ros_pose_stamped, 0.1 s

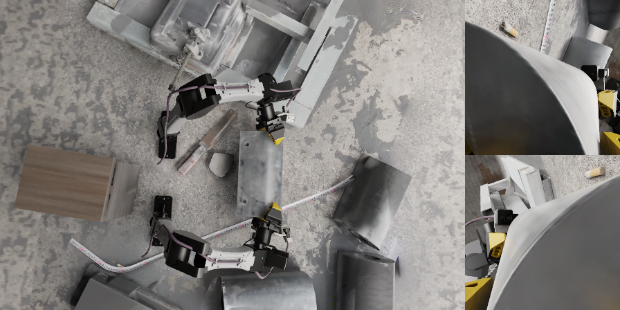R 417 -91 135, 24 92 -31, -34 -22 -91, 62. L 415 159 137, 29 -86 -43, 38 -31 87, 62. Camera 276 -10 1188, -1 10 -100, 100 5 0
right_pose: {position: {x: 0.4171, y: -0.0906, z: 0.1348}, orientation: {x: -0.782, y: 0.214, z: 0.009, w: 0.586}}
right_gripper: {position: 0.0625}
left_pose: {position: {x: 0.4155, y: 0.1592, z: 0.1368}, orientation: {x: 0.810, y: 0.243, z: 0.016, w: 0.534}}
left_gripper: {position: 0.0622}

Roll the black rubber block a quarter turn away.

right_pose: {position: {x: 0.4141, y: -0.0696, z: 0.1465}, orientation: {x: -0.780, y: 0.217, z: 0.051, w: 0.585}}
right_gripper: {position: 0.0523}
left_pose: {position: {x: 0.4320, y: 0.1585, z: 0.1412}, orientation: {x: 0.824, y: 0.236, z: 0.015, w: 0.516}}
left_gripper: {position: 0.0506}
